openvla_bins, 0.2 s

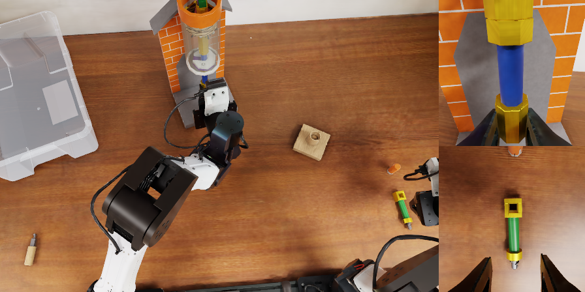R 452 130 813, -3 12 99, 99 -13 5, 35. L -33 -142 890, -28 -84 46, 96 -25 13, 20. Camera 893, 0 -37 -93

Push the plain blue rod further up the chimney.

128 128 128 128 128 128 91 128 128 127 125 127 128 20
